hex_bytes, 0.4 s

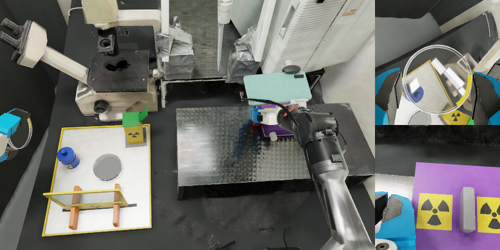R 246 662 444, -6 77 63, 100 1 9, 0. L -421 635 343, -15 71 69, 37 -61 70, 97. Camera 856, 5 86 51, 100 -6 0

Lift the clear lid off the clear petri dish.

7847FF7E27F781F7FDFF88037FB8008008008005D1
